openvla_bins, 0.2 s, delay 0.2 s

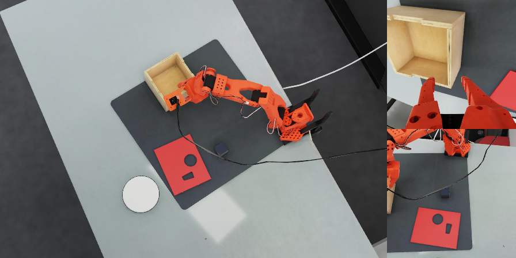R -26 -104 1443, -39 15 91, 53 84 9, 34. Camera 1466, 0 -27 -96

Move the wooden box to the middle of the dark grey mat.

128 128 128 128 128 128 75
